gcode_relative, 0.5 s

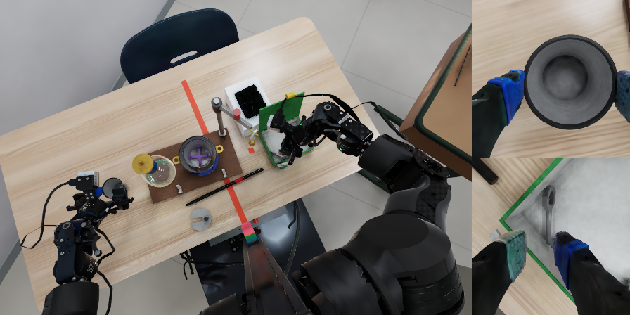R 241 -199 67, 0 38 -93, 68 -68 -28, 18. L 336 311 79, 54 -16 -83, -28 -96 0, 62. Camera 144 1 770, 18 -8 -98, -41 -91 0

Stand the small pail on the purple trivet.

T1 G91 G1 X0.8 Y-0.9 Z-4.8 A-0.1 B0.9 C0.2 S18.1
T2 G91 G1 X0.0 Y0.0 Z0.0 A0.0 B0.0 C0.0 S40.0
